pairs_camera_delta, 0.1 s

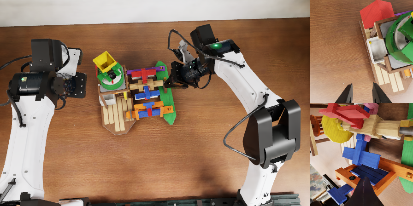R 41 -60 835, -68 35 65, 72 17 67, 0. L -227 -56 748, 4 -9 99, 100 9 -3, 21. Camera 914, 0 -37 -93

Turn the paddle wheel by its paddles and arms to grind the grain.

R: position x=+8 y=-48 z=+2 rotation rx=+3.7 ry=-3.8 rz=-3.1 | L: position x=+0 y=+0 z=+0 grip=+1
